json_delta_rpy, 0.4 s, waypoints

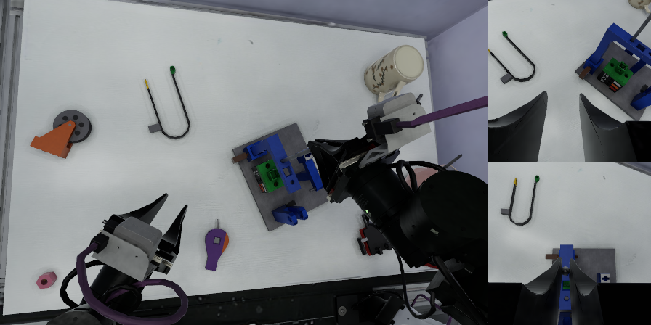R 369 -7 318, 79 34 -51, 39 -92 0, 7. L 285 204 249, 85 -48 -20, -45 -87 19, 32. Camera 297 199 700, 12 -23 -97, -2 -97 23

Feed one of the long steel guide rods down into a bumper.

{"right": {"position": {"x": -2.8, "y": -1.2, "z": -2.4}, "rotation": {"roll": 0.4, "pitch": -0.8, "yaw": 0.0}, "grip": 0.00}, "left": {"position": {"x": 0.0, "y": 0.0, "z": 0.2}, "rotation": {"roll": 0.0, "pitch": -0.1, "yaw": -0.1}, "grip": 0.40}}
